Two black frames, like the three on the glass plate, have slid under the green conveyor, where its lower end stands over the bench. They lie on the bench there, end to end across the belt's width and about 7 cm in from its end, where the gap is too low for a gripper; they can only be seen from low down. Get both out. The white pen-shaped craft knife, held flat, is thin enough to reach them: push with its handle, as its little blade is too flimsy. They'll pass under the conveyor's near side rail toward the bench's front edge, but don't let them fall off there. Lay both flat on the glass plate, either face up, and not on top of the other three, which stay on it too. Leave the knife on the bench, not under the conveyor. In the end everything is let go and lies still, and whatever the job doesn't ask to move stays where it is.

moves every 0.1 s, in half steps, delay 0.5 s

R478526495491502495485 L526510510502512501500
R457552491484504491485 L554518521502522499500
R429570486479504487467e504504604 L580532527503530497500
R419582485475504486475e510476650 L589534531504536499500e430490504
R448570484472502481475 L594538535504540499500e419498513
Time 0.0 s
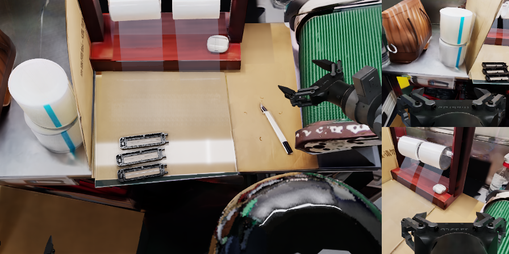C567 R558746388450555567580498560103e646702263 L417749297494558581599497510102e466699158

R480550490470504480487 L596540534504540499500
R498530499473506479489e497424637 L598538536505538497500
R508522502473506479494e488420628 L598538536503540497500
R513516506475506480493 L596538536505540497500
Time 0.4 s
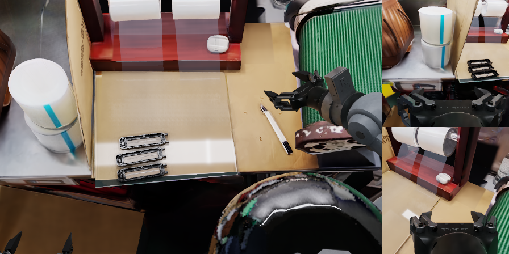C567 R550755386456564563582500557083e646705274 L426752301505556583600497496102e461698158

R516516509475508480495 L594538535504540499500
R515518507473508479493 L596540534504540499500
R516516509475506480495 L593536537506540500500
R516516509474506482492 L589538531504536499500
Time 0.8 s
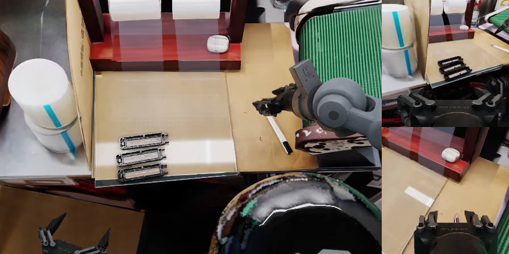C567 R543769381469584545585503552056e646693306 L449760309532552579593496465102e444701163

R516518509472508481494 L584536532502534499500
R519532512480506483495 L568528525502528499500
R521546513488504486500 L552522522502522499500
R517546499490504491500 L536518513502516499500
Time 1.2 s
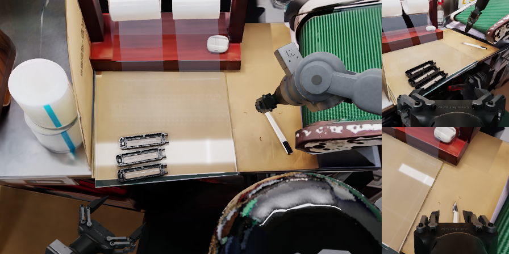C567 R546773380483595527588502547049e639680326 L469767316554549568579498439102e430710176

R508532500493502496500e474486523 L524512511502510501500
R502516499e485484514 L511508505
R505504504 L506502502
hold
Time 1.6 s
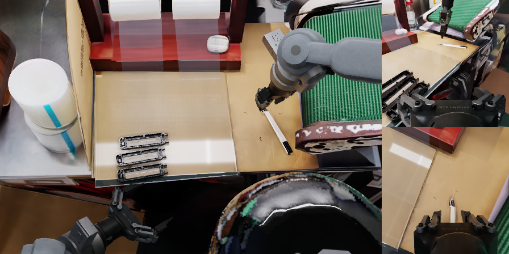C567 R548779380495599511590500543042e629668340 L485773321569547556563499423102e424719191

hold
hold
hold
R498506501
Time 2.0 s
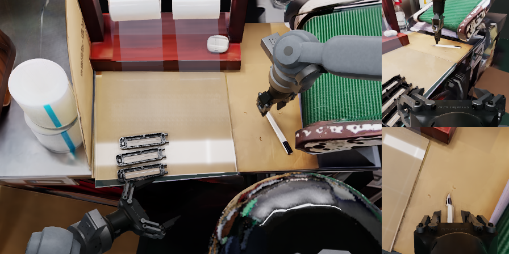C567 R550785380498600506591499542042e625666344 L489774323572546552559500419102e423723197

R498512501
R500514500
R501516496e486482512
R501516496e481478515
R504508501
R503508503
R499510502
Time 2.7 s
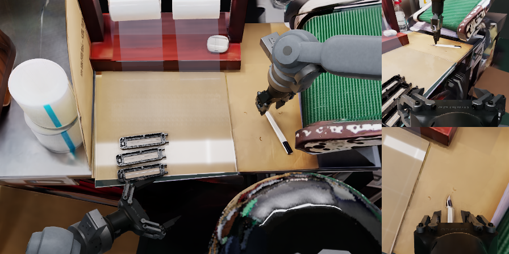C567 R550785380498600507591499541042e624666344 L489775323572546552558500419102e423723197

R500512500e483484514
R501514496e481478515
R500500500
R500500500
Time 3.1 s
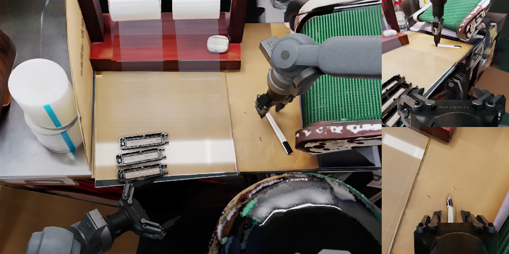C567 R550788380498600506591499541042e622663346 L489775323572546552558500419102e423723197

hold
hold
R502500501500500500460
R502498499500500500460
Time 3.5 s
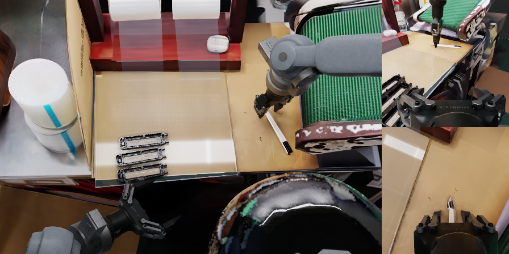C567 R549789380497600506591500542042e620661348 L489775323572546552558500419102e423723197

R501498498500500500470
R501498498500500500487
R500500500500500500487
R500500500500500500487
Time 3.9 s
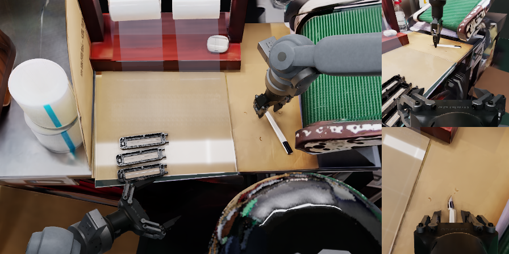C567 R549789380498600506591500541037e619661348 L489775323572546552558500419102e423723197

R493496515500494500490
R485490529500488500490
R478490544502470501490
R475494547502456501490e421430540
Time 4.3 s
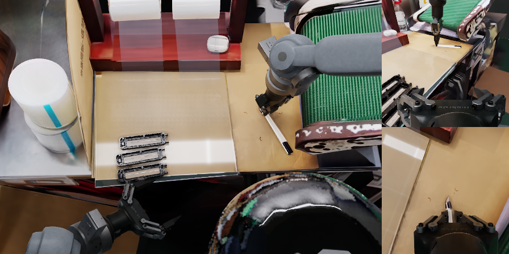C567 R549789380498600506591499541014e619661348 L489775323572546552558500419102e423723197

R484498545501452498490e399414544
R492496554504450495490
R497498549503450497490
R496500539501450498490e441472515
R500498540501452498490e437470514
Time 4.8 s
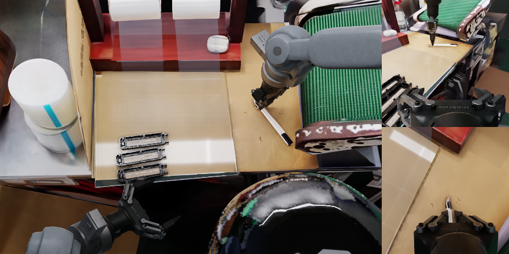C567 R545788385496600505583501555014e614658351 L489775323572546552558500419102e423723197

R499496544502450499490
R504500543502452499490
R502500540501452498490
R504500541501452498490e443492508
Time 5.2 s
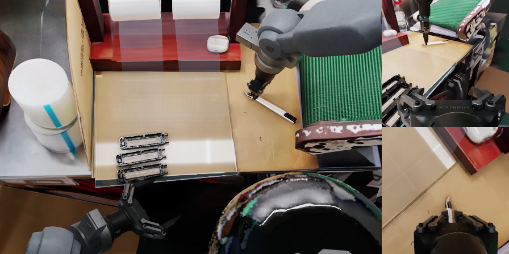C567 R542788393494600504557500582014e598647358 L489775323572546552558500419102e423723197

R507502544500450500490e450498507
R516500549501450498490
R519502554502452499490
R520504550502452499490
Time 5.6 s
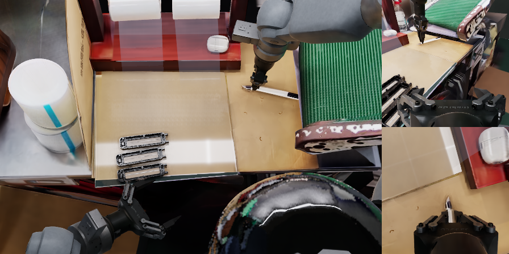C567 R542788400494600502523500597014e588643360 L489775323572546552558500419102e423723197

R523504549501450498490
R523504549501452498490
R525504549501454498490e496538505
R534504546501488498490e513538504
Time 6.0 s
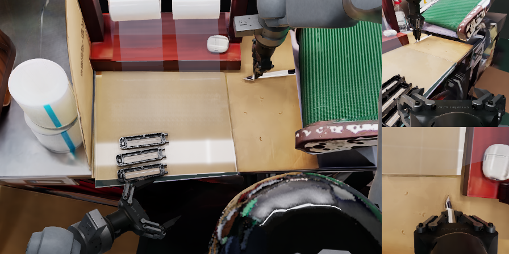C567 R543788409493600500487500599014e579644361 L489775323572546552558500419102e423723197

R536502545501524502490
R545502543500536500490
R546502541500534500490
R528502525500532500490
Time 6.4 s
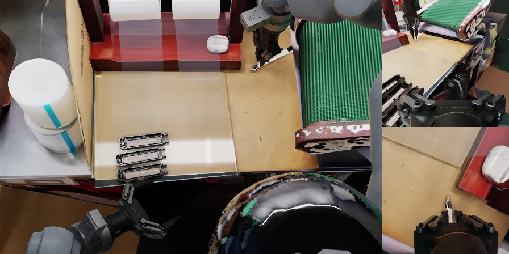C567 R546788417493600498456499590014e575648362 L489775323572546552558500419102e423723197

R516502509500532500490
R503502497500530500490
R503504490500530500490
R499500475500526500490
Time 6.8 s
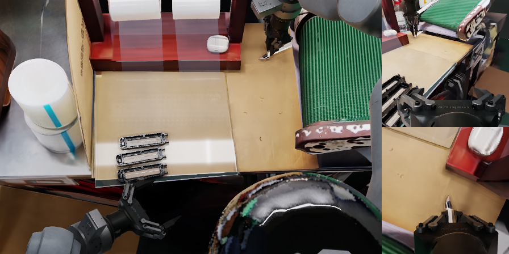C567 R554788427494600498463499593014e578655362 L489775323572546552558500419102e423723197

R499498462499522502490
R498500445498512501490e545472491
R500500439e547474489
R493500435
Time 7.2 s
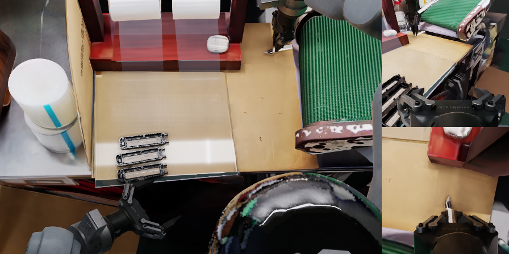C567 R557788429494600500486499599014e581656362 L489775323572546552558500419102e423723197

R495500436
R497500434
R501500435
R500500437
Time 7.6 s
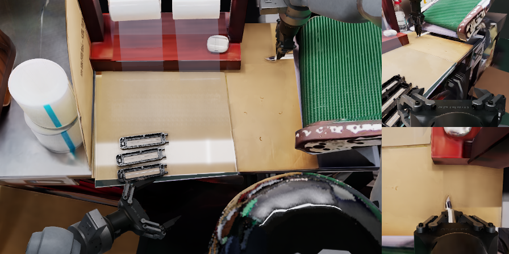C567 R558788422494600501499499600014e587651361 L489775323572546552558500419102e423723197

R500500439
R500500452e531492489
R500500465e524496491
R497500482
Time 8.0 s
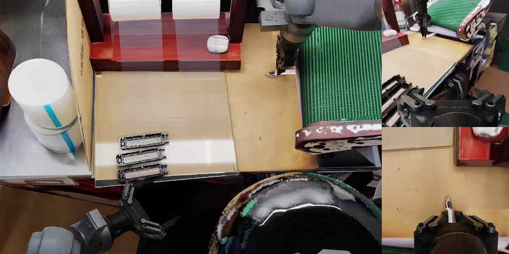C567 R558788411494600501499499600014e593647359 L489775323572546552558500419102e423723197

R496498493
hold
hold
hold
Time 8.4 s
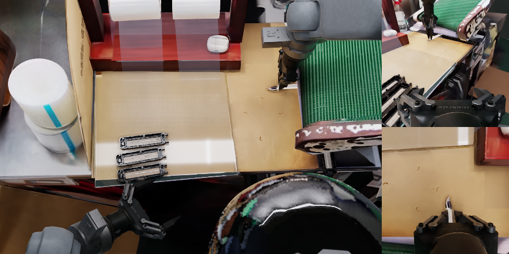C567 R558788400494600501498499600014e599644357 L489775323572546552558500419102e423723197

hold
R500500500500500500521
R500500500500500500521
R500500500500500500518
R500500500500500500506
hold
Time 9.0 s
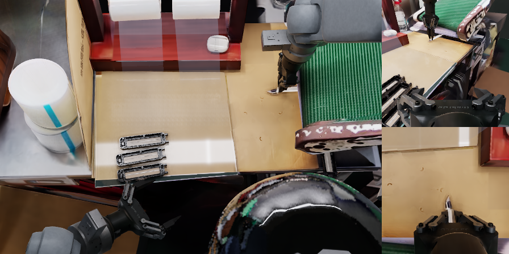C567 R558788398494600500498500600014e600643356 L489775323572546552558500419102e423723197

hold
hold
R487472496
R474446490
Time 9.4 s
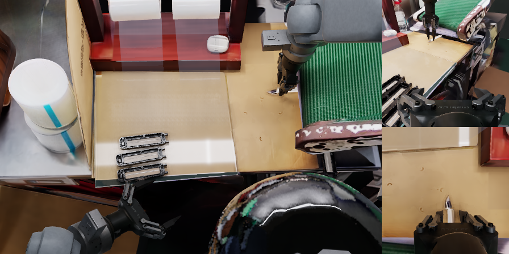C567 R558788398494600500498500600034e600643356 L489775323572546552558500419102e423723197

R466450467505516506500
R470470441509536511500
R479490412509544513500
R477496405509544513500e570506463
R476498401508544515500e556508467
R479496404509544513500
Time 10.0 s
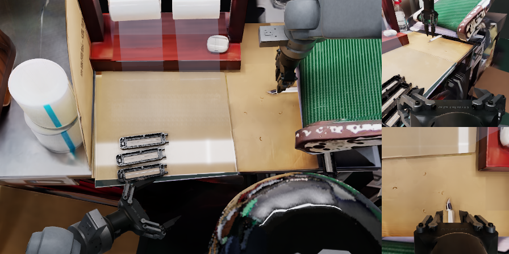C567 R556783398494600501499499600034e601640355 L489775323572546552558500419102e423723197

R486500404509546513500
R483500405509546513500
R498504403507546512500e536534478
R506504406508546515500e535538475
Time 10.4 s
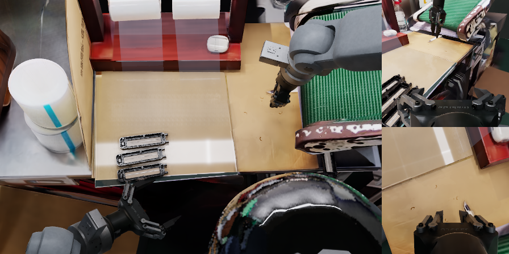C567 R551779384488598514534491594034e617641347 L489775323572546552558500419102e423723197

R531508401509548513509
R548512393507548512509
R563514396505546512513
R575514400505548512508e566548422
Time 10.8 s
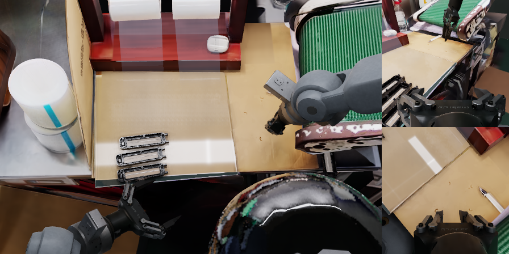C567 R549778370486596526562488577034e626646342 L489775323572546552558500419102e423723197

R592516426507548512509e577536394
R604520448505548512505
R600520483503540509500
R586516506504530507500
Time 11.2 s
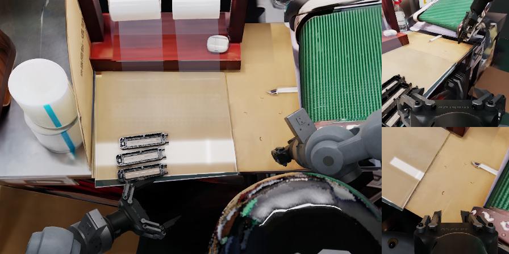C567 R556779351489591541588490546042e636655333 L489775323572546552558500419102e423723197

R566510516503520503500
R544508514502512501500
R518502510502506501500e504496489
R507502504
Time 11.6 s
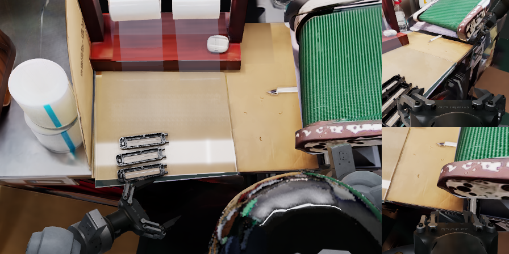C567 R573781340495587549599497515051e649660314 L489775323572546552558500419102e423723197

R502504499
R502502499
R502502499
R501502496
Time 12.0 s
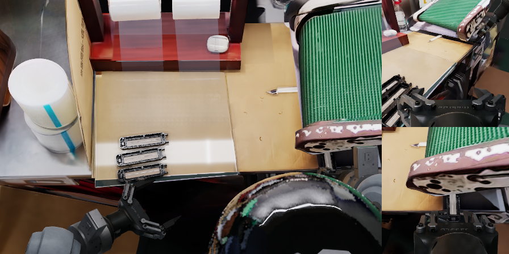C567 R584783342499586551600500502052e656660297 L489775323572546552558500419102e423723197

hold
hold
hold
hold
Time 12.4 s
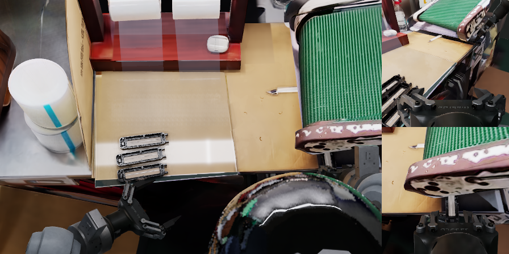C567 R585783342500586551600500502052e656660297 L489775323572546552558500419102e423723197

R501506504
R501510509
R502510507
R500508508
R500510508
R499508510
R501510511502498501500
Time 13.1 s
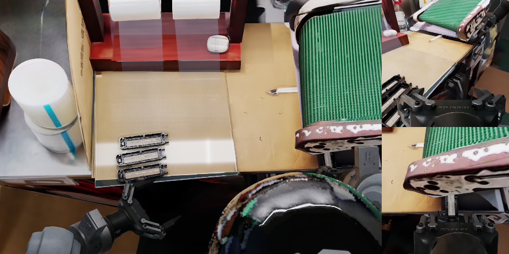C567 R585784343500586551600500502052e655660298 L489775323572546552558500419102e423723197

R499510510
R502510507
R501510502
R502512501
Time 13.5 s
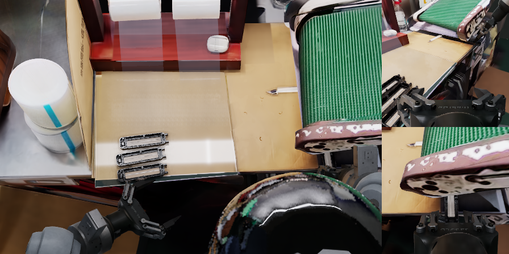C567 R585786344500586551600499502052e654660302 L489775323572546552558500419102e423723197

R500512500
R500512500
R500512500
R501512498
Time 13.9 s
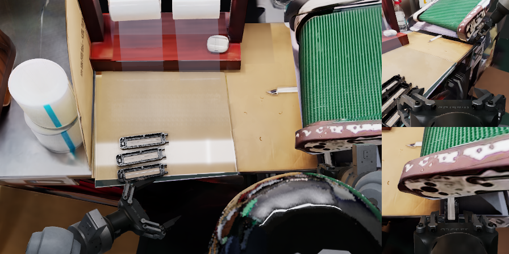C567 R585787346499586552600500503052e653660305 L489775323572546552558500419102e423723197

R500500500500500500500
R500500500
hold
hold
